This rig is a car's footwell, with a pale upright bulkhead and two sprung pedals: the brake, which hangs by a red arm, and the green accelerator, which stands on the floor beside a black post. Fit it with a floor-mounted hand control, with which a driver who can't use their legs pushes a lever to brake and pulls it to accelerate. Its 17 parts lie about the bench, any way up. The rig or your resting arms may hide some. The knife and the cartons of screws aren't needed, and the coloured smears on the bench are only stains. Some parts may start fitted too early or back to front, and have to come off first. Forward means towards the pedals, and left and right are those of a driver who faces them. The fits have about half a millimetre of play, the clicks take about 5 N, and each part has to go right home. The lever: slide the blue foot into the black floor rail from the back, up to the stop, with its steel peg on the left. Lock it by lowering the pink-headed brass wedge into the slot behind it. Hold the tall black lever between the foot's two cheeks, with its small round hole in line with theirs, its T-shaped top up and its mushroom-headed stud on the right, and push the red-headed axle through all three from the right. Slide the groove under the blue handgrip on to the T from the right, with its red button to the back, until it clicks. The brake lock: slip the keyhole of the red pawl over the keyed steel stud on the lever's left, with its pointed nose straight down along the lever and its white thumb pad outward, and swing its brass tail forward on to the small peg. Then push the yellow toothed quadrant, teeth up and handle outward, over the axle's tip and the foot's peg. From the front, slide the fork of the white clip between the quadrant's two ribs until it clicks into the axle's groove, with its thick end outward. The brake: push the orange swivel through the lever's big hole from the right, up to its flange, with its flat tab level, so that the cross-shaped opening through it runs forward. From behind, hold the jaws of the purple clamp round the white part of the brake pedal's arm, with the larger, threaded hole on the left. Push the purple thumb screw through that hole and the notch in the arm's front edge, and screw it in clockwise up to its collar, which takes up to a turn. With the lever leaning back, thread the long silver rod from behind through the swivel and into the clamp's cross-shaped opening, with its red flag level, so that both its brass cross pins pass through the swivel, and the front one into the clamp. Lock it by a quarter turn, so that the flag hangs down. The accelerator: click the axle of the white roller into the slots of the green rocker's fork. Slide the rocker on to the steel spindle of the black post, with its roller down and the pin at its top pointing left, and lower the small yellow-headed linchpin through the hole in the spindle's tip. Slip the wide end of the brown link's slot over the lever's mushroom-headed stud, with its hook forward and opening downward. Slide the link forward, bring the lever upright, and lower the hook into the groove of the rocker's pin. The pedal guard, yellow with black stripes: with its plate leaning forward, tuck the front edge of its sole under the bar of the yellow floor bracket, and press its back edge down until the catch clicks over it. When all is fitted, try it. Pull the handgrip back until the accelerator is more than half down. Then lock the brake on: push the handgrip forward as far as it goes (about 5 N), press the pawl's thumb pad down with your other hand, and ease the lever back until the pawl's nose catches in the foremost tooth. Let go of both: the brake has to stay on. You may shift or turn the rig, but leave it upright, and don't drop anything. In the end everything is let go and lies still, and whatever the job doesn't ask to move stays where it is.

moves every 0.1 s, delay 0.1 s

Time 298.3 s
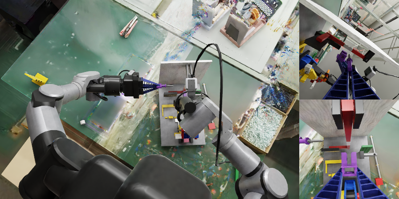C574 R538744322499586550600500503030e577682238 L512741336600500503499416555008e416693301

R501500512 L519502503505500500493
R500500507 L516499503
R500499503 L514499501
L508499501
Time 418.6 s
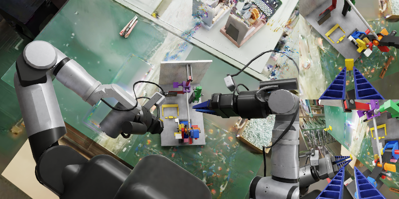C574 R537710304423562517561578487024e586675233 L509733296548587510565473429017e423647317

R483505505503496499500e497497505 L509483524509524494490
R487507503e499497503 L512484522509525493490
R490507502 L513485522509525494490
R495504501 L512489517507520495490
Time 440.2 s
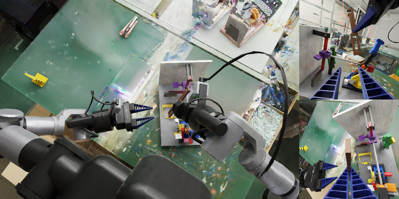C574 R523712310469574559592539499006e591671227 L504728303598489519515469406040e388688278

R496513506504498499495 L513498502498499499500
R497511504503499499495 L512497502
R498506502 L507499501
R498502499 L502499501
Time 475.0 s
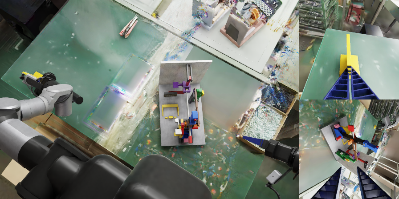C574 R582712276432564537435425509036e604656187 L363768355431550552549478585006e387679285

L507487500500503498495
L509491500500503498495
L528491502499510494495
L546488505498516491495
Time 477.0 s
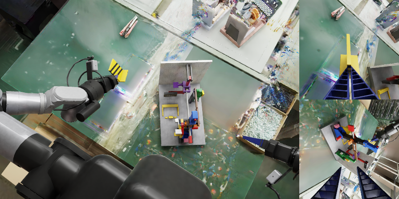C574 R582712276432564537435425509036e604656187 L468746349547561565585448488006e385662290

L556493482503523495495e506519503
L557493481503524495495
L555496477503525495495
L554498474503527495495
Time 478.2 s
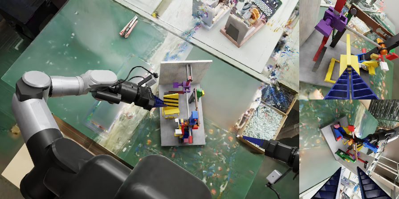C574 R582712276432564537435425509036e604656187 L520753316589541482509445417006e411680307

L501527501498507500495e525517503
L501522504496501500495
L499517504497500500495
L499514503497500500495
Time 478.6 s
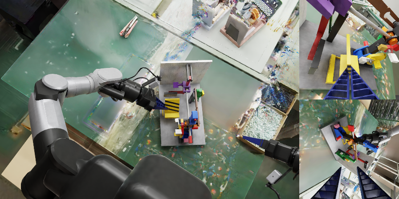C574 R582712276432564537435425509036e604656187 L520763316588540475503442418006e419687307

L499507502
L500502501
hold
hold
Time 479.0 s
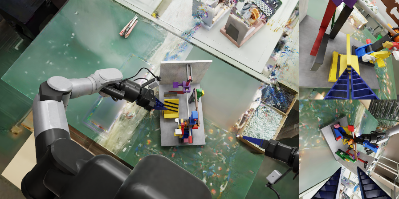C574 R582712276432564537435425509036e604656187 L520765316588540474503441420006e422689306

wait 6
L500501501501499499495
L499503501
L498507501
L499505501
L499503502502500500495
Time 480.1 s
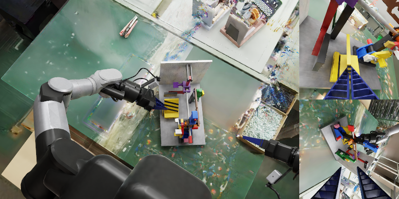C574 R582712276432564537435425509036e604656187 L520766317589539475503441419006e422690306

L500504503
L500503504502500501495
L500503505504499501495
L500503507506499501495
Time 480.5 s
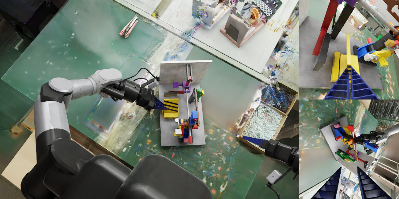C574 R582712276432564537435425509036e604656187 L520766317588540475501444417006e422690306

L500503507504499501495
L500503507504498501495
L500503507507498501495
L500503506508498501495
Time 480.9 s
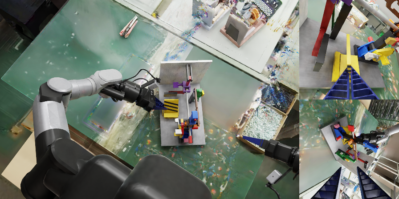C574 R582712276432564537435425509036e604656187 L519767317588541477501449414006e421690306

L501502506507498501495
L500501504505499501495
L500501505505499501495
L500501505504499500495
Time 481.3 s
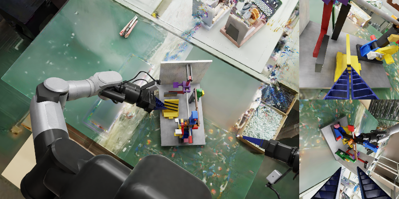C574 R582712276432564537435425509036e604656187 L520767318588543480502456410006e419689305

L500501505
L500501503
hold
L500501502
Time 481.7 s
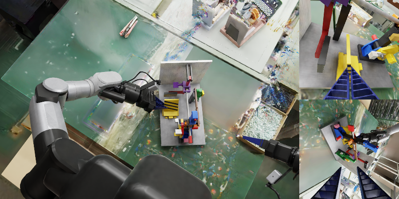C574 R582712276432564537435425509036e604656187 L520767318588543482502458409006e418689305

L500501502
hold
hold
L500501502
L500501502
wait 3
L500501501502499500495
L500502501504499500495
L500502501505499500495
L500503501505499500495
L500503501505498500495
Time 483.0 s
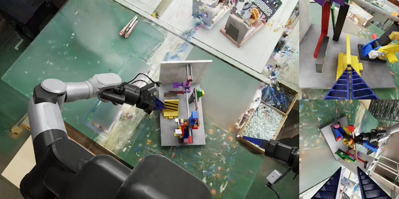C574 R582712276432564537434425509036e604656187 L520767318589543484502463407006e417690304

L500503501505498500495
L500504501505499500495
L500504501505499501495
L500504501505499501495
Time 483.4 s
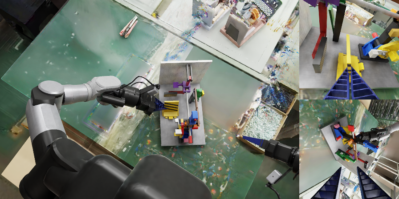C574 R582712276432564537434425509036e604656187 L520768318589543488502469405006e415690303

L500505500505499501495
L500506500505499501495
L500500500500500500495
L500500500500500500495
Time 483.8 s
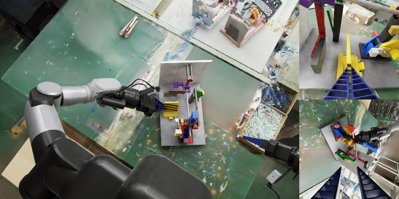C574 R582712276432564537434425509036e604656187 L520768317589544490502473404006e414691302

L500497503
L500497503
L500498502
L500498502
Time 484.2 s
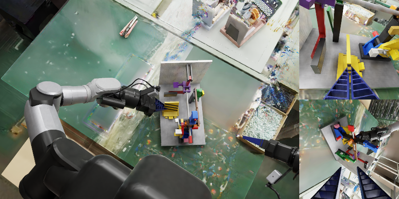C574 R582712276432564537434425509036e604656187 L520768317589544489502473404006e414690302

L500498502
L500499502
L500499502
L500500502
L500502502502500500495
L499503502
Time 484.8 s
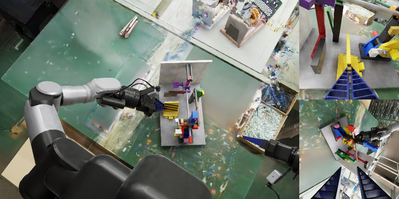C574 R582712276432564537434425509036e604656187 L520768317589544489501474404006e414690302

L499504502503499500495
L500504502503499500495
L500505503
L499506503502498501495
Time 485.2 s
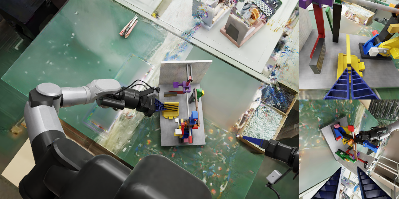C574 R582712276432564537434425509036e604656187 L520768317590543490501476403006e413691301

L499507503503498501495
L499508503503498501495
L499509503503498501495
L499508503502498502495
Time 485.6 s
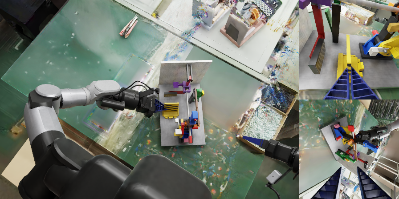C574 R582712276432564537434425509036e604656187 L520768317590542492501479402006e413692300

L499508504
L499508503
L499508503
L499508504
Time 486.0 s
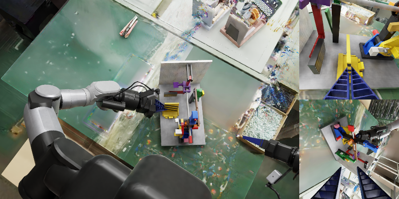C574 R582712276432564537434425509036e604656187 L520768317590543492502479402006e413692300

L498508504
L498508503
L498507503
L498507504
L498507504
L498507503
L498507503
L498507504
L498505503
L499503503501499501495
L499502503
L499500503
L499498502500500500495
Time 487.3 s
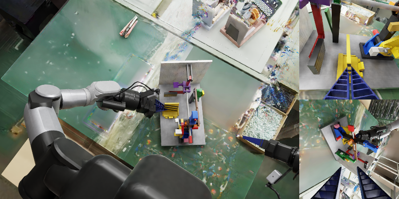C574 R582712276432564537434425509036e604656187 L520768317590543493502479402006e413692300

L500497502
L500498502
L500498502
L500498502
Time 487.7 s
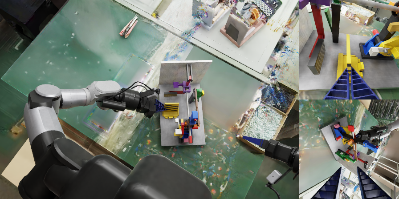C574 R582712276432564537434425509036e604656187 L520768317590543492502479402006e413692300

L500498502
L500498502
L500498502
L499498502
L500498502
L500499502
L500499502
L500499502
L500499501
L500499501
L500498502
L500497502
L500498502501500500521
L500498502500500500521
L500500501500500500515
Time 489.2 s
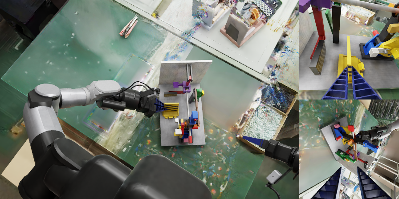C574 R582712276432564537434425509036e604656187 L520767318590543493502480402024e412691301

L498502499
L498503499
L498503498
L498503498
L495501499
L491500499
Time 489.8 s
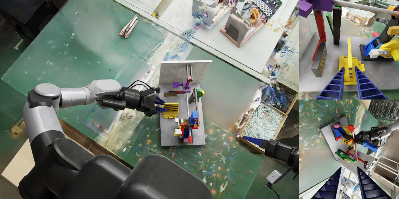C574 R582712276432564537434425509036e604656187 L520766318590543492501480402025e412691301

L488498499
L487498498
L483495499
L479494499
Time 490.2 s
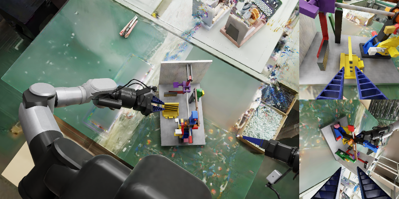C574 R582712276432564537434425509036e604656187 L515764319590543492501480402025e408688300

R491499500498501505500 L482490500504503499500
R482497500495503510500 L486487499509507498500
R470495499492506518505 L482479501515512496500
R463493500489507522505 L477473502519515495500
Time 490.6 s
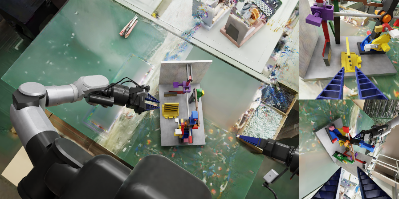C574 R575710276425555537447417517038e603657187 L508756319591540488490493401025e402683299

R462493499487507524505 L475471505520516494500
R463490500487507524500 L476469504521517494500
R467490499486506524500 L474470505522516494500
R469488499486506524500 L474470504521516494500
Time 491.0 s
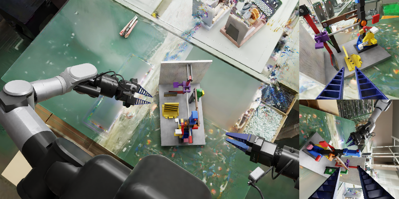C574 R560705277413533537482409538043e603662186 L499742321591536477467527410025e397676299

R472487499485506524500 L475470504520516495500
R474486499485505524500 L475470505521516495500
R477486500484504524500 L479476504518513495500
R479486500483504523500 L482481504514511496500
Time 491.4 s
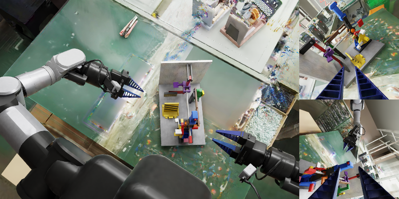C574 R550699277409508540518420557043e602666185 L489729323587536467452555432025e394669299

R482486500484504523500 L486487502510508497500
R484486500484503523500 L489490503508506498500
R487488501483502523500 L492493501506504499500
R489487502483502524500 L493495502505503499500
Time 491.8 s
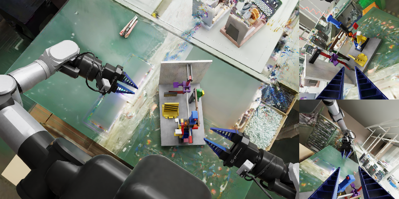C574 R544692278412487545545447572043e601669184 L485723324585537463448565444025e393666299

R491489503483502523500 L496499500
R492489503483501523500 L498503500
R494490503483500523500 L499503500
R495491503483500523500 L498503500
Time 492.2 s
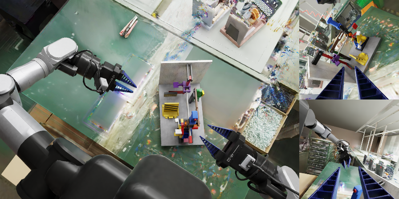C574 R541687279421469552558484580043e600673183 L484722324585537462448566447025e393665299

R497493504483500523500 L498503500
R498494504483500524500 L499503499
R500495504483499524500 L499503499
R500496504483498524500 L499503499
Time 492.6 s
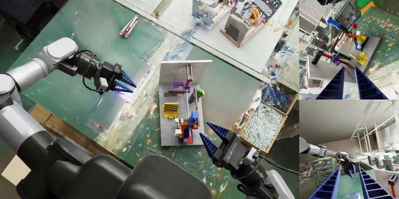C574 R541684281434457561556525579043e598676181 L484722324585537462448566447025e393665299

R502498505483499523500 L499503500
R502499504484498523500 L499503500
R502501504484498524500 L499502500
R503502505484498524500 L499502499
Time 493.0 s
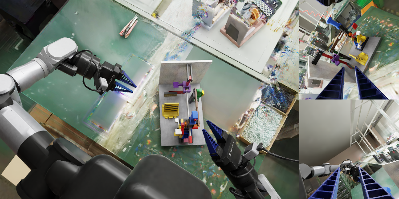C574 R542683284449452571539561569043e597679179 L484722324585537462448566447025e393665299

R503504504484497524500 L499502499
R503505504485497524500e493512491 L500502500
R503507504485498525500e492513491
R504507504485498525500
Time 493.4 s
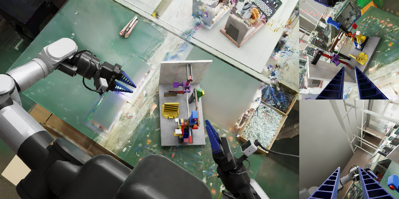C574 R545685286464452580510584554043e595683177 L484722324585537462448566447025e393665299

R502510503486497525500
R502511502486497525500
R502513502486497525500
R501513502486497525500
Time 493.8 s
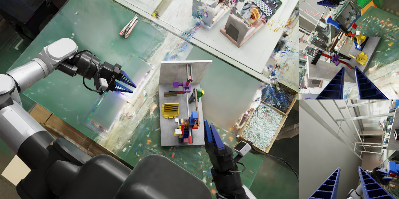C574 R546689287477458588474590536043e593686175 L484723324585537462448566447025e393665299

R500515501486497525500
R499515500487497526500
R498516500487497526500e490510490
R497517499487497526500e490509489
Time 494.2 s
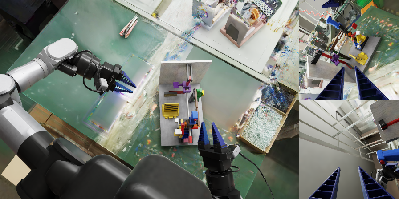C574 R546696288487469594440578517043e590688172 L484723324585537462448566447025e393665299

R498517498488498526500
R496517498488498526500
R494518497488498526500
R492518496488498526500
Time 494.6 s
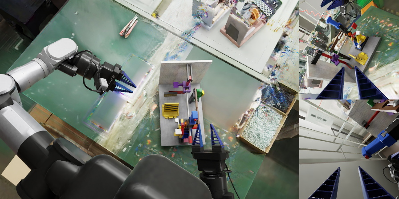C574 R545703287494482598414551504043e587691169 L484723324585537462448566447025e393665299

R491519496488498526500
R490518495489498526500
R491515496491499521500
R492512497493499517500
